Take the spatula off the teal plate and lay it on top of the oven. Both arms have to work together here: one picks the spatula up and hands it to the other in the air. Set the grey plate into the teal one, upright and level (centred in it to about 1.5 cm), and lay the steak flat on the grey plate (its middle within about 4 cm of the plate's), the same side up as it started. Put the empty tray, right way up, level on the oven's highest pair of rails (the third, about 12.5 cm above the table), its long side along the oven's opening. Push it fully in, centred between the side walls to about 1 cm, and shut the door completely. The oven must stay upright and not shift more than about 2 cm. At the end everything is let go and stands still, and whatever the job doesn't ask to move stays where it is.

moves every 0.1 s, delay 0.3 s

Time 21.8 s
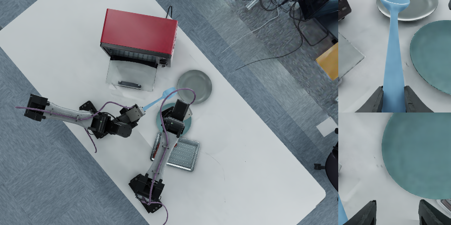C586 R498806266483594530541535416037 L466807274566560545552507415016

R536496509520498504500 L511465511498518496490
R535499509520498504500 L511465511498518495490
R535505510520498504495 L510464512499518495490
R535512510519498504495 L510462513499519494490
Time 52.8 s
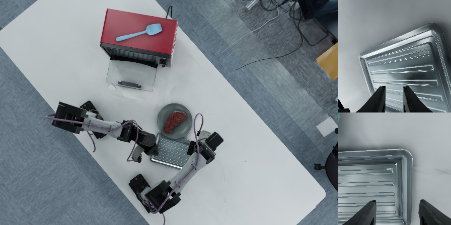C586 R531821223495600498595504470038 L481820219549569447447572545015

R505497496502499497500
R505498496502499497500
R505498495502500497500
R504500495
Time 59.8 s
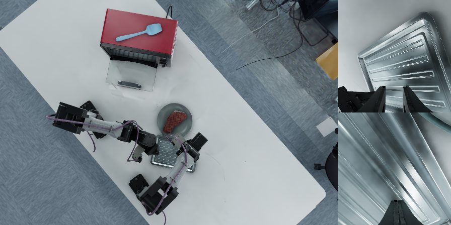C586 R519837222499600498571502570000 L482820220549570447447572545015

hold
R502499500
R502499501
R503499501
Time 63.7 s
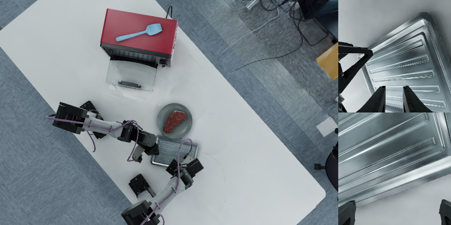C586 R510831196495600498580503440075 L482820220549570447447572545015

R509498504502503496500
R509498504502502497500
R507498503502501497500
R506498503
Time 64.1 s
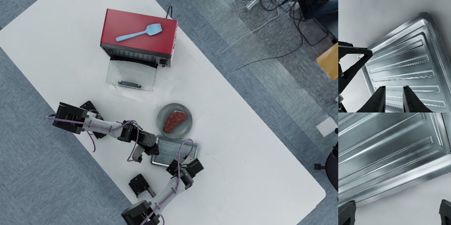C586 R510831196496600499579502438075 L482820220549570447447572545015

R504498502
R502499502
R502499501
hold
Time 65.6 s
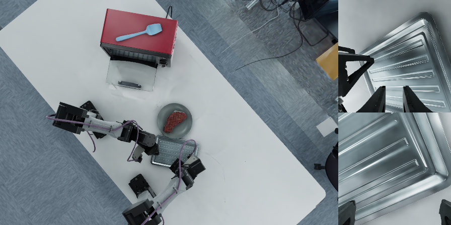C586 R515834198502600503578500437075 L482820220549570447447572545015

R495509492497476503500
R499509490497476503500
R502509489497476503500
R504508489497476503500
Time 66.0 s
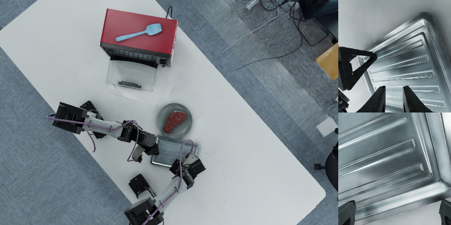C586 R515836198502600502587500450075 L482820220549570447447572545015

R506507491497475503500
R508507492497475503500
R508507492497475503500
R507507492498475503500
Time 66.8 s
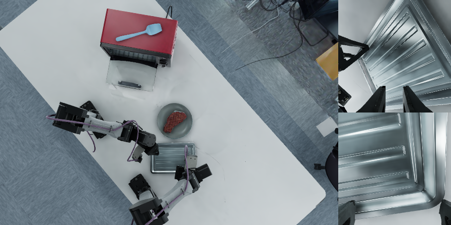C586 R521836194500600502599500487075 L482820220549570447447572545015

R504506494498476502500
R505506495497476502500
R505506496497476503500
R503506496497476503500
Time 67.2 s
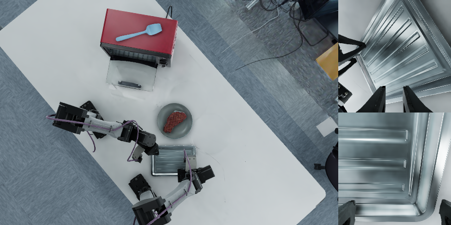C586 R524836193500600502600500510075 L482820220549570447447572545015

R502506495497476503500
R500506495497480503500
R500506495497483503500
R498507496498489503500
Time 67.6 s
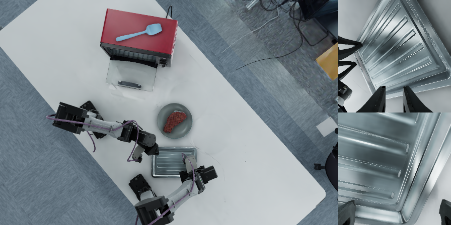C586 R527836193501600501596499528075 L482820220549570447447572545015

R496507496498493504500
R495507496498495504500
R494507496498497504500
R494506497498497504500
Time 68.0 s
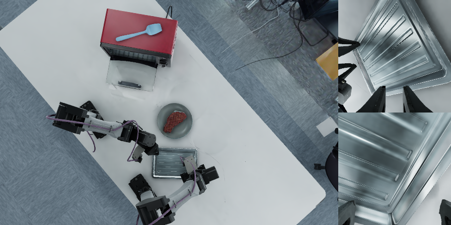C586 R528836192501600501591499541075 L482820220549570447447572545015

R495505497498498503500
R496503498498499502500
R496502498
R496502498
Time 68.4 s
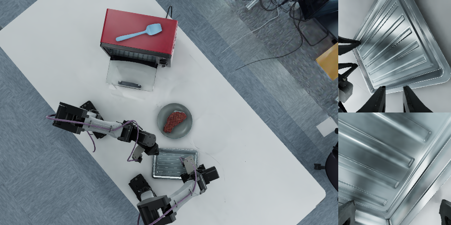C586 R528837192499600500590501544075 L482820220549570447447572545015

R496502498
R496502499
R496502499
R496502498
R497502498
R497502498
R496502498
R497501498
R493491497499502504500 L494498513501494502500
R489481497499504506500 L488497527502488503500
R489474498500505506500 L484496535503484504500
R498472503503510503500 L481494543504482504500
R505473506506515501500 L480494545504481504500
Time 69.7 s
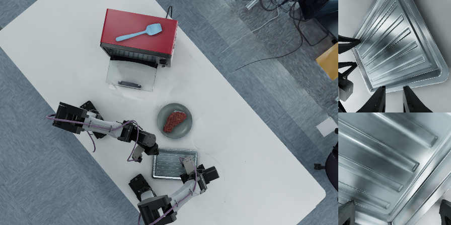C586 R525837190494600497590507544075 L481820221550570449445571544015

R508475508508517499500 L478497544504481504500
R508478509509519499500 L476497544503481504500
R507480510510519500500 L476497544503481504500
R508482510510519500500 L477498542503482505500
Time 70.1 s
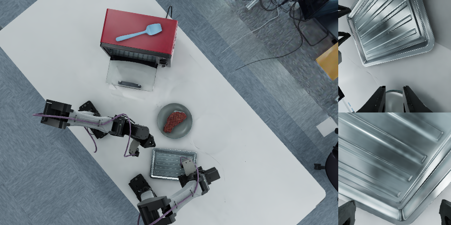C586 R523833189488599496592513536075 L477815232557570458439571536015

R509482510510519500491 L477497541503482504500
R508483510510519500491 L475498541503481505500
R507484510509518500494 L476499538503483505500
R506485509509519501489 L476498538502482504500
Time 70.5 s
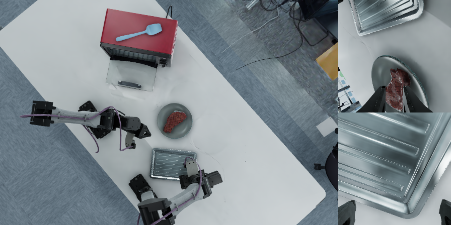C586 R523830189483598502597517518071 L471810245565570471434571525015

R507485509510519501489 L475497539502482504500
R508485509509518500494 L478495535502483503500
R507485508509518500489 L478492535502483502500
R506486508509519501490 L479489535502483501500
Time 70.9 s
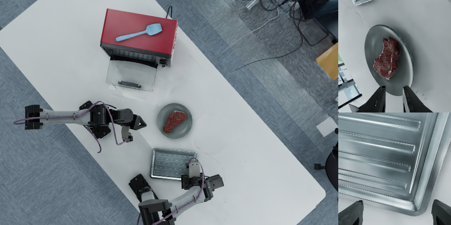C586 R522829189479597509598521502056 L466806257569571485430571513015

R507486508509518500495 L482486533503485500500
R507486508509519500489 L482483533503485499500
R506486508510519501489 L481481533504486499500
R505486507509518500494 L482482530503487498500
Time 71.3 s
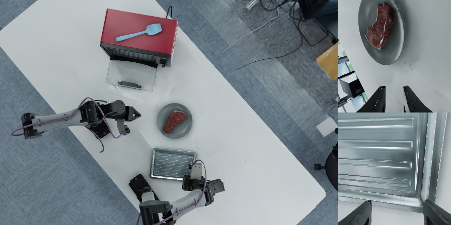C586 R521828188476596516596526487046 L460803268571571499429571499015

R504487506509518501490 L482481529503488498500
R503487506509519501490 L481481528503488498500
R502488506509518501494 L483482526503489498500
R500489505509518501489 L482480526504489497500
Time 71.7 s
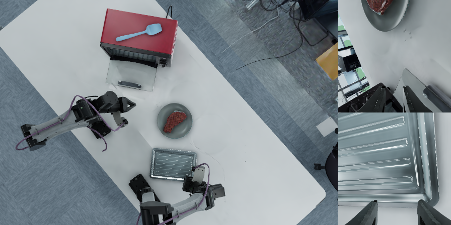C586 R521828187475594523591531472031 L454799279570570514431572488015

R500488505509519501489 L481480527504488497500
R501488505509518500495 L481480526504488497500
R501488505509518500500 L481479526504488497500
R501489505509518501500 L480479526504488498500
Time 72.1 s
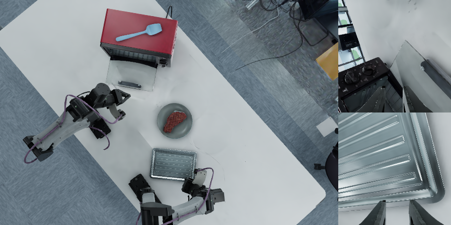C586 R519827186474592531583537458015 L448794290568568528436573477015

R502489505508517501500 L481480525504488498500
R502489504508518501500 L480481526504487498500
R501489504508519500500 L478482527503487498500
R501489503508518500500 L478482527503487499500
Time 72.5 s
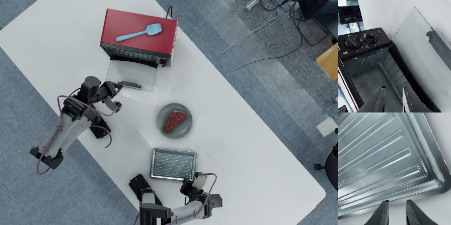C586 R517827185475589538573543447015 L441788300563566542443575468015

R502489503508518500500 L477481527504486499500
R504490503508518500500 L476480526504486499500
R503490503508518500500 L476480526504486498500
R503490503508518500500 L474479527504485498500
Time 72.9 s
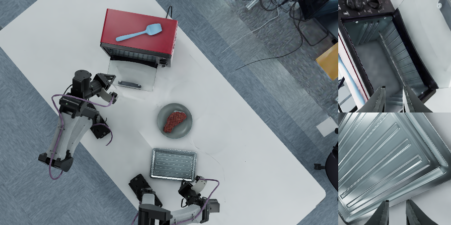C586 R515827184477586545561549437015 L434784309555565553450576459015

R504490503508519499500 L474479528505485499500
R504490503507518499500 L474478527505486499500
R504491502507518499500 L472476528506484498500
R506491501507518499500 L469475529506483498500
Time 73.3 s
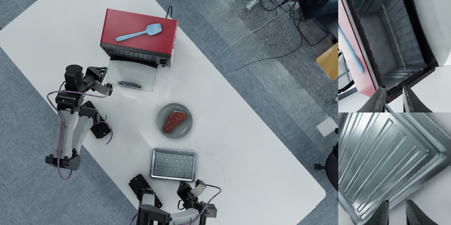C586 R513827183479584551548554431015 L426781316546564562458577452015

R506492501507518499500 L470476527506483498500
R506492501507518498500 L467475527506482499500
R506492500507518498500 L464475528506481499500
R507492500506518497500 L464476526506481500500
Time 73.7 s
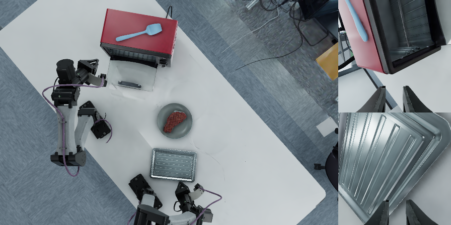C586 R511827181483581557532559426015 L417776324536562569467578447015

R508493499506517497500 L463476526506481500500
R508493500505516497500 L465477523506482500500
R510493499505515497500 L467477521505484500500
R510493500504513496500 L471478517506486500500
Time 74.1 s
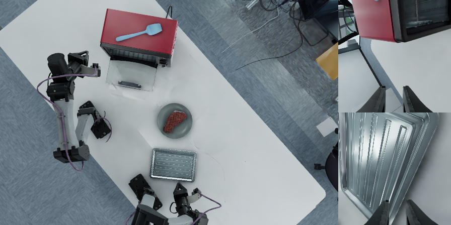C586 R509827180489577563513564424015 L407772333523561576480579442015

R512493500503510494500 L480481512505490501500
R511493501503508494500 L483484509505491501500
R511493500502507493500 L484485509504492501500
R510494500502507493500 L483485509504492501500
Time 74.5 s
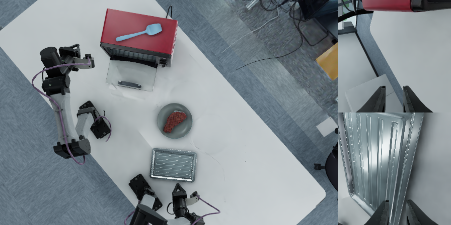C586 R507827179493575565502566425015 L399769338513561578488580441015

R510494500502507493500 L484485509504493501500
R511494499502506493500 L486486508505494501500
R512494499502506493500 L486486508505494502500
R511494499502506493500 L486485508505494502500
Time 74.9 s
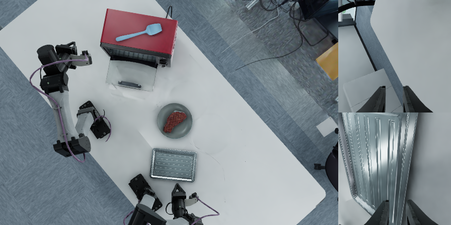C586 R507827179495575566497566425015 L396767340510561579491579440015

R511494500502506493500 L487485508505494502500
R511494500502505493500 L489486507504495502500
R512494501502504492500 L491487505504496501500
R512494501501503492500 L492488504504496501500
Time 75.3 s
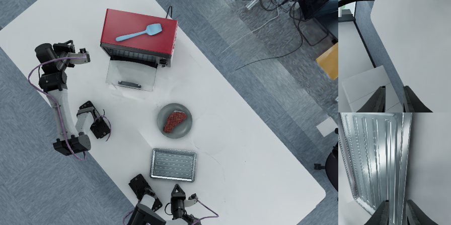C586 R507827179496575567495566425015 L394767341508561579493580440015

R512494501501503492500 L493489503504497501500
R513493501501503492500 L494490502504497502500
R511494501501502493500 L494490502504497502500
R507496500501502496500 L495490502504497502500
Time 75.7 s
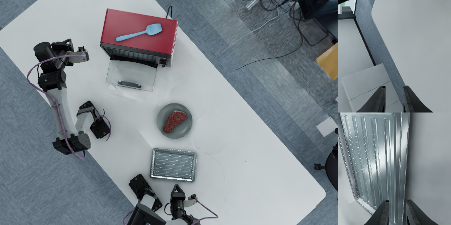C586 R506827179497574567494567426015 L393766342506560580494580440015

R504498500 L496491502503498501500
R502499500 L498493501
R501500499 L499496500
hold
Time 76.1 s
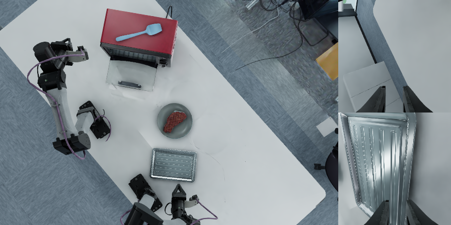C586 R509826179503574568496568427015 L392765342504559581494581441015

hold
hold
hold
hold
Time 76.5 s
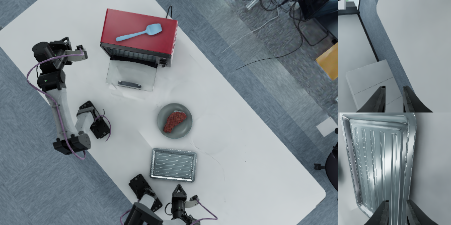C586 R509826179504573568496568427015 L391763343503558582495582443015

R500510500502500498500
R499518500503501496500
R498524501504501495500
R499519502504500495500
R501515501503500495500
R501513501502500497500
R498513503
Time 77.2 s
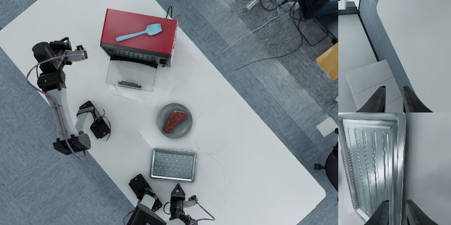C586 R508830179507572570494570429015 L391763343503557582495582443015

R496511503
R496510503502499501500
R495510504503499502500
R494510504503499503500
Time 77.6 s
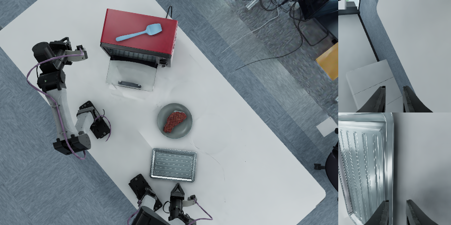C586 R508834179509570570496571430015 L391763343503557582495582443015

R494508504503499502500
R495506503
R494506502
R494506502
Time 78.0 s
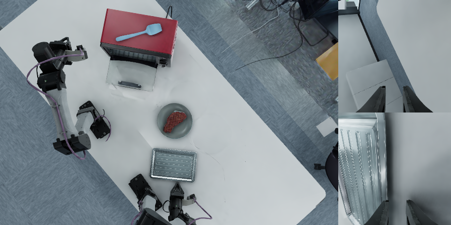C586 R508836179508569572494572431015 L391763343503557582495582443015

R494506501
R494506501
R494506501499498502500
R494506500498498502500
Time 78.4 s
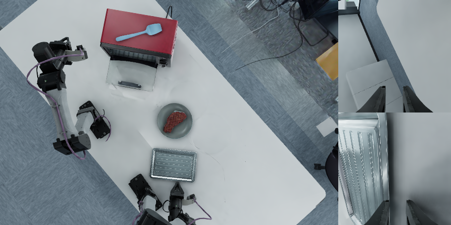C586 R508836180509568573494574433015 L391763343503557582495582443015

R495506499498498502500
R496506498497498502500
R496506498497498501500
R496506497497498501500
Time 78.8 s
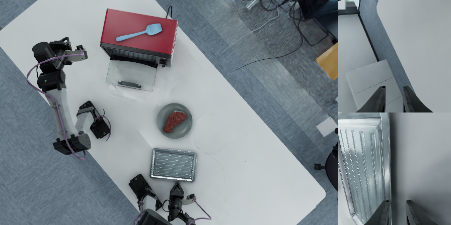C586 R508836181509566574494575434015 L391763343503557582495582443015

R496506497497498501500
R496506497497498502500
R496506498497498502500
R497506497496498502500
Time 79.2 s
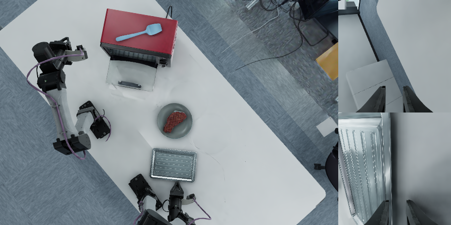C586 R508836181510566575494575435015 L391763343503557582495582443015

R497506497496498501500
R497506497496498501500
R497506497496498501500
R497503497496499502500
R498500497496500502500
R500501502496500502500
R502501506496501502500
R502501510497501502500
R503501512497502501500
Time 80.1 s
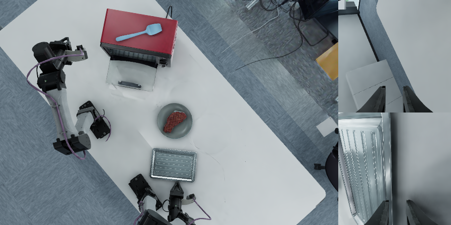C586 R508836181510566575493575435015 L391763343503558582495582443015

R502501513497501501500
R500501513497499500500
R501501507498500501485
R502501503498501501485
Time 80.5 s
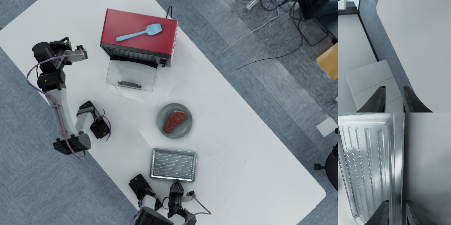C586 R507836185508567574494574433015 L391763343503558582495582443015

R504499500499502501493
R504499499499501500493
R503499499499501500493
R499493498499501502493
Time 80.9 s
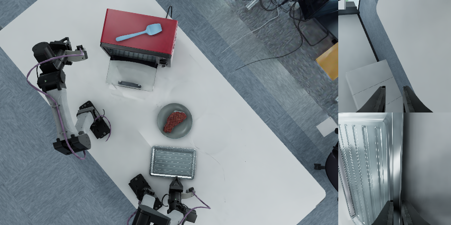C586 R507837187506568573495574433007 L391763343503558582495582443015

R496487498500501504493
R495480498500501504493
R496473499501501504493
R502469498502501501493
R507467497502501499493
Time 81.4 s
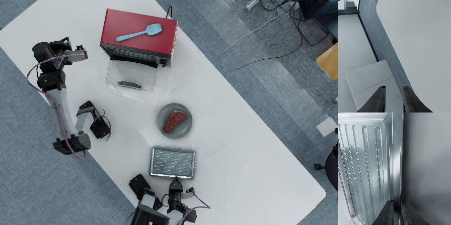C586 R506836187506569572494573431007 L391763343503558582495582443015

R505475499
R501482501
R498488503503500500493
R500490502
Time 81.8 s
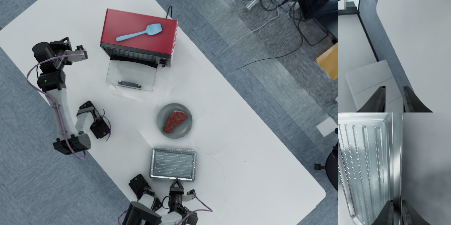C586 R508829185507571571494571430007 L391763343503558582495582443015

R501490502
R501490502
R502491502
R503493502
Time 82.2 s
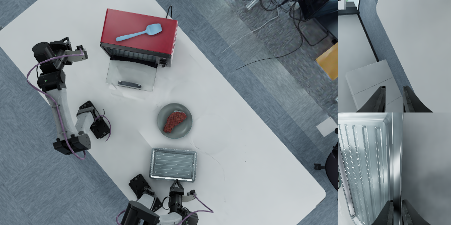C586 R507828186506570571493571430007 L391763343503558582495582443015

R503495502
R503497502
R502498501
R502499501
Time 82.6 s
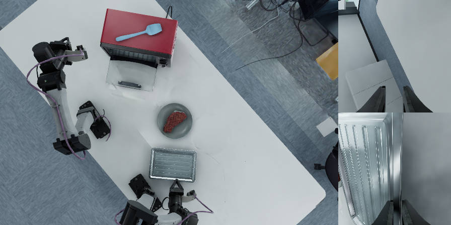C586 R507827186505570571494571430007 L391763343503558582495582443015

hold
hold
hold
hold
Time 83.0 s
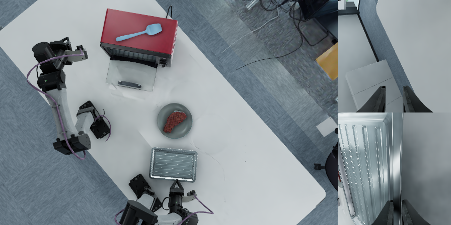C586 R507826186506569572494573432007 L391763343503558582495582443015

R502494513500504503493
R504487526501508506493
R503488525501508505493
R501488529502509506493
R498491532501509507493
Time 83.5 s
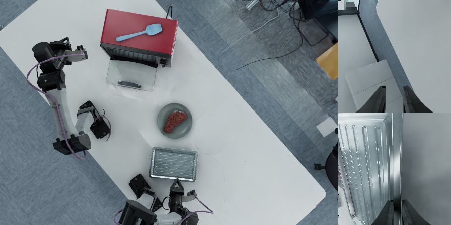C586 R507825188507569572493572431007 L391763343503558582495582443015

R498494528501506506493
R500492528501507504493
R502493529500508504493
R501495527499506502493
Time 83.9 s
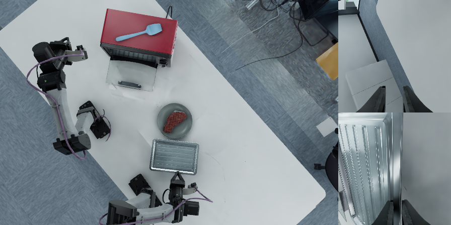C586 R507818200507569572494573431007 L391763343503558582495582443015

R503494527498508501493
R505495528497509500493
R505497524497508499494
R507495526498510498494
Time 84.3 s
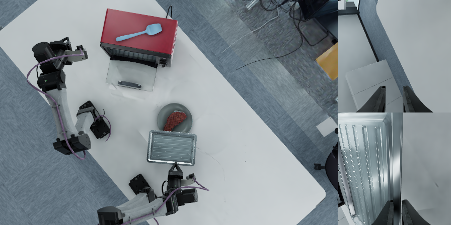C586 R505814208505567574491574433007 L391763343503558582495582442015

R508494529498511497494
R506492534499510496494
R506489536501510495494
R508486538502512493494
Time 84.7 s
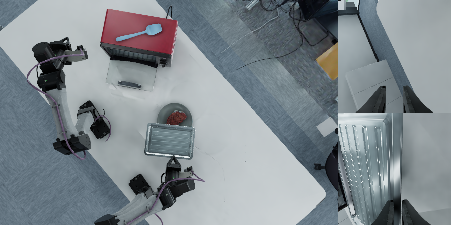C586 R502812218504569573490572432007 L391763343503558582495582442015

R507483542503511492494
R513483533504511492494
R512482534505512492494
R507482537505511493494
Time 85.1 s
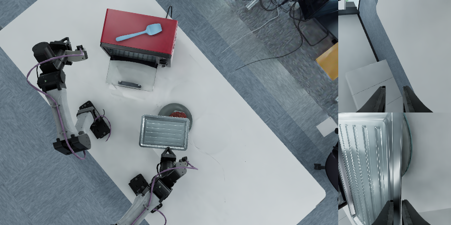C586 R495811228502571570490570430007 L391763343503558582495582442015

R498482544506509493494
R504483536507509493494
R505482535507511493494
R501482538507511493494
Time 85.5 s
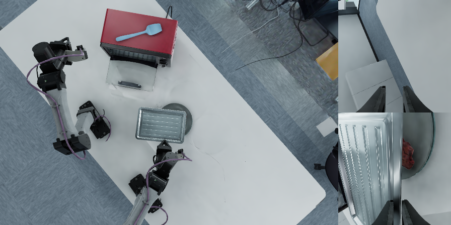C586 R490810237503572569490569429007 L391763343503558582495582442015

R493481545507509494494
R499483537508509494494
R500483536508510494494
R497483538508510494494
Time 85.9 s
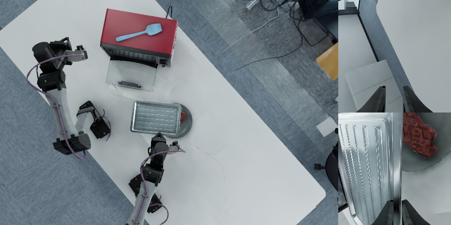C586 R483809247503573568491568428007 L391763343503558582495582442015

R488483545508509495494
R496483536509509495494
R497484536508510495494
R494484538508510495494
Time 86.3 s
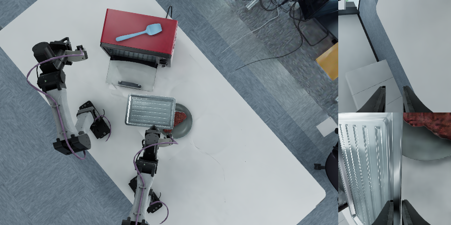C586 R476808255504573568492568427007 L391763343503558582495582442015

R486484545507509496494
R483486545507509496494
R485486545507510496494
R486486543506510496494
